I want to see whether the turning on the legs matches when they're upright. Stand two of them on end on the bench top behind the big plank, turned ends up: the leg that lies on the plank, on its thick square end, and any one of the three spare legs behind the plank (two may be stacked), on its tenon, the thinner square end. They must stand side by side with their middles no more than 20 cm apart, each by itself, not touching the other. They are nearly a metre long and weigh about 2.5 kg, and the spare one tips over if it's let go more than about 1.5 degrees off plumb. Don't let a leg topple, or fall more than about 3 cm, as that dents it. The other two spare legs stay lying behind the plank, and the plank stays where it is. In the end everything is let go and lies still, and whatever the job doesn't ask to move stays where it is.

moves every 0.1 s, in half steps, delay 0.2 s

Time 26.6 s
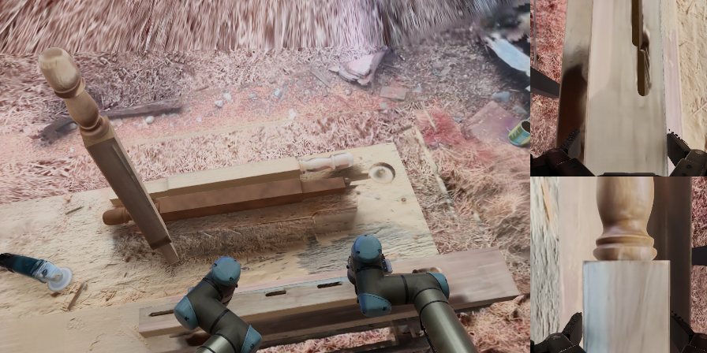C557 R555848365503600500515500401088 L441845348474596496485500599087

hold
R500494502500500500460 L500496502500500500460
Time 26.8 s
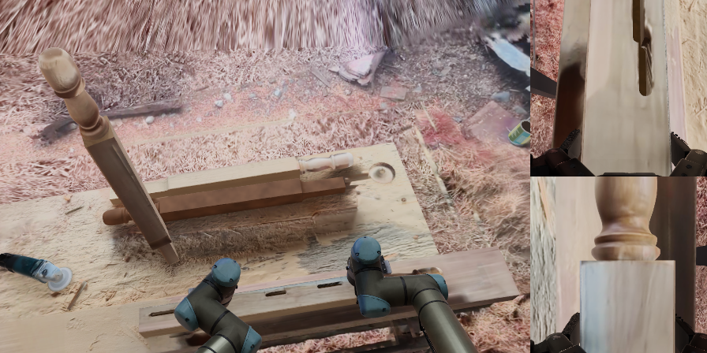C557 R555849365503600500515500401088 L441846348474596496485500599087

R500492502500500500460 L500494502500500500460
R500490502500500500460 L500490502500500500460
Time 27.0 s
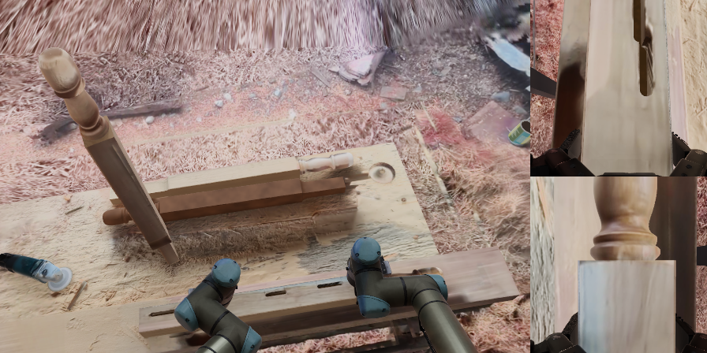C557 R555849365503600500515499401086 L441846348474596496485500599086

R500488502502500499460 L500490502500500500460
R499488504502500499460 L501488502500500500460
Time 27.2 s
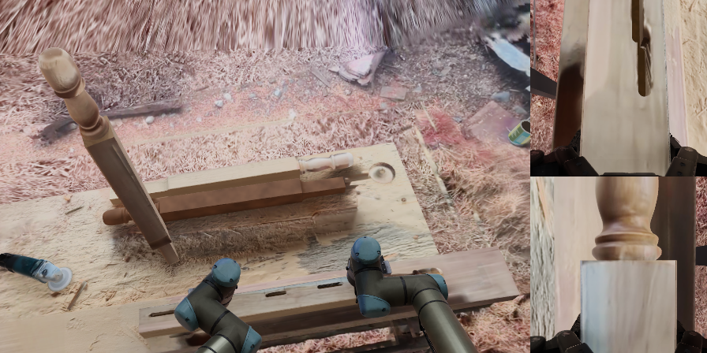C557 R555849365503600499515499401077 L440846348474596496485500599076

R500488506502500499460 L501488504502500499460
R499490506 L501490504
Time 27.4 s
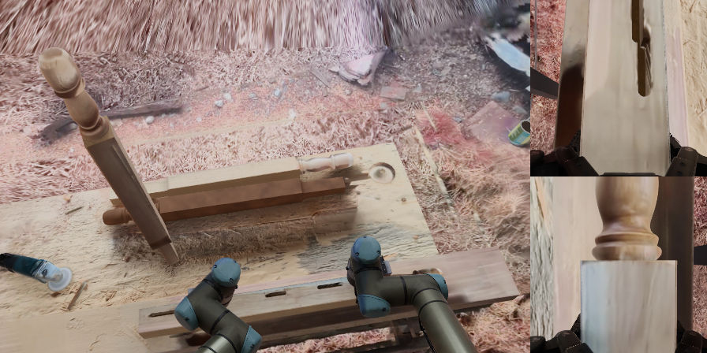C557 R555848365504600500514499401077 L440845348473596495485501599076

R499492504 L501494504
R499494504 L501496504
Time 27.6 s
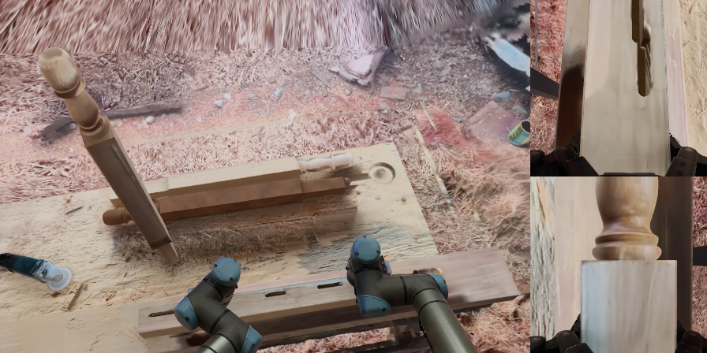C557 R555848365504600500515499401077 L440844348474596496485500599076

R499494504 L501496504
R499496504 L501496504
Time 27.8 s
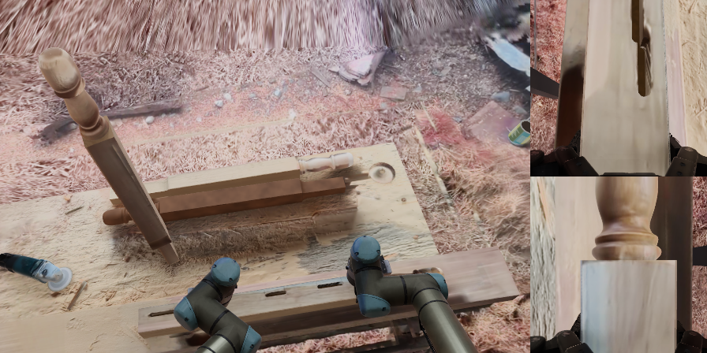C557 R555847365504600500514499401077 L440844348474596496485500599076

R499496504 L500496502
R499496504 L500496502
R499496504 L500496502
R499496504 L501498504
R499496504 L501498504
R499496504
R500496502
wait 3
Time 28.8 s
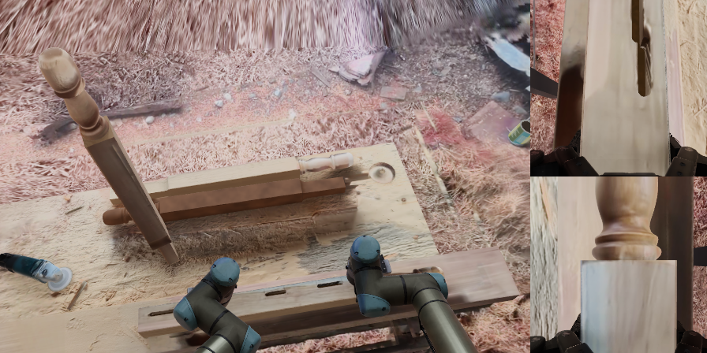C557 R555847365504600500514500401077 L440844348474597496485500599076

hold
R500494500 L500496500
R500488500 L500492500
R500468502501500496490 L500482500499500496490
R500450502 L500472500500500494490
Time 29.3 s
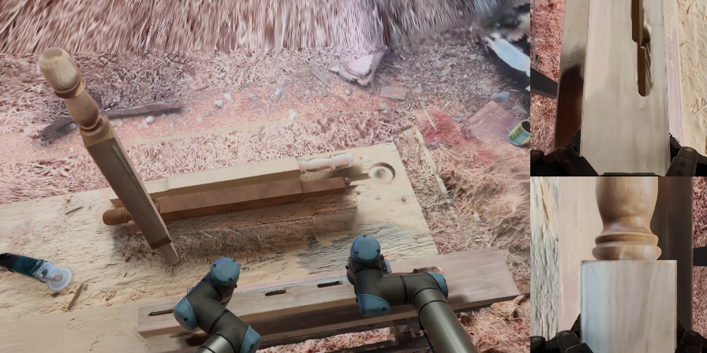C557 R555846365504600500514500401077 L440844348474597496485500599076

R500414510504498491490 L501454502503498488490
R501392515505496487490 L503444505507496487490
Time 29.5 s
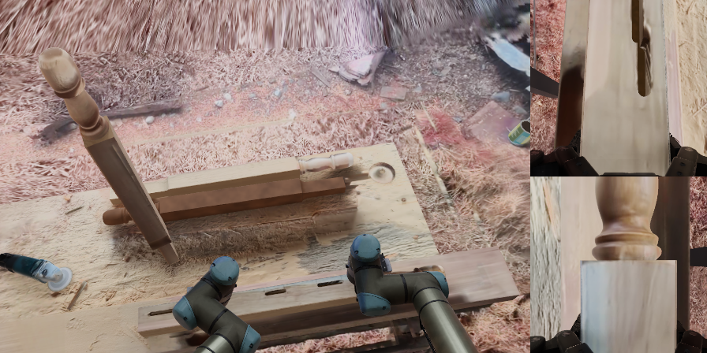C557 R555842366506600501514500401077 L440842349476597496485500599076

R499368531511494482490 L505436512512494484490
R497360536513492483490 L509434515515494483490
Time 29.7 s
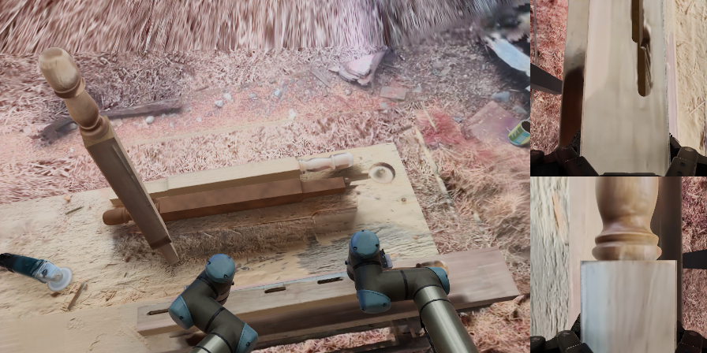C557 R555835367508600502515501401077 L441838349478598497485500599076

R496354549519490482490 L511432521519490482490
R495354554521490482490 L513434524521490482490
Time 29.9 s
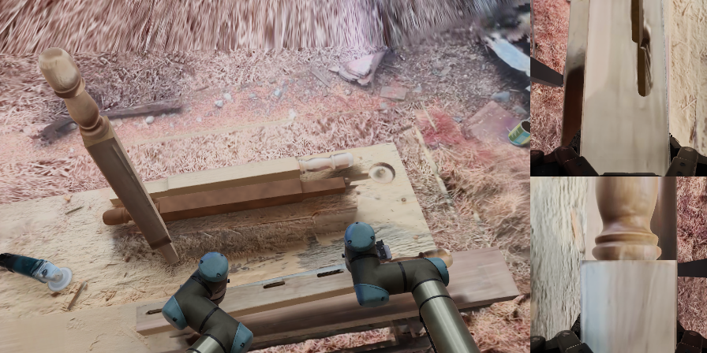C557 R554820370515599507518504402077 L441831350485599501482496598076

R493354560523488483490 L516438529523486483490
R491356562523488483490 L519442531525486482490
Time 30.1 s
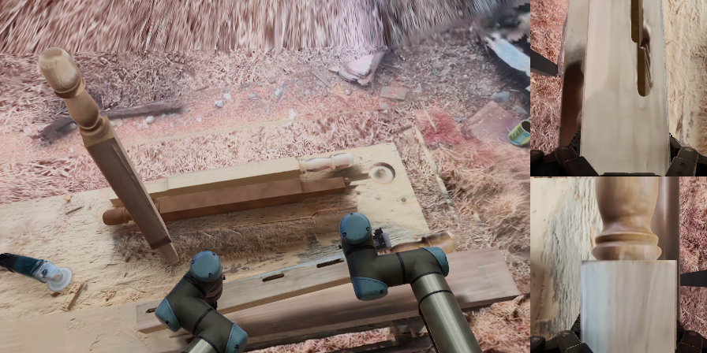C557 R554810374518598512520508402077 L442827351489599505480492598076

R491358562525486482490 L520444534527486482490
R487360561527484482490 L520446536529484482490
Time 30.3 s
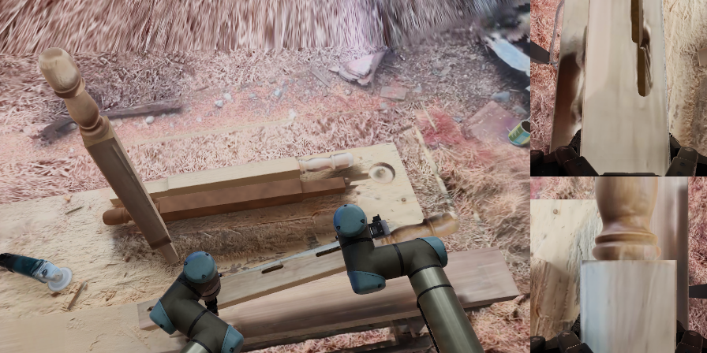C557 R553796380523595520525514404077 L444821354494599512475487596076

R485360560529482482490 L523448539531484483490
R483362560531482483490 L523452541531482483490
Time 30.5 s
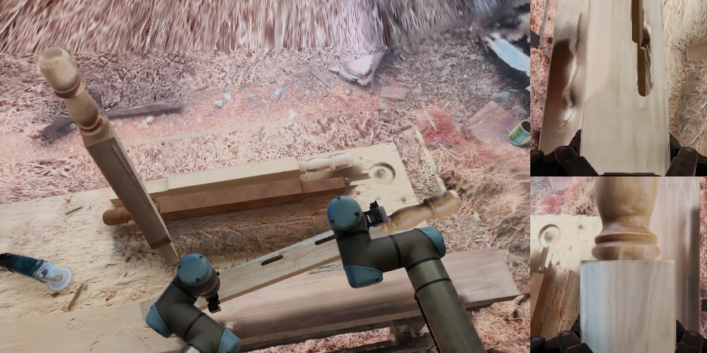C557 R552780387528591531531522408077 L446815358500597523468478592076

R480362557531482483490 L524452545533482483490
R478364556533482483490 L526452546533480483490
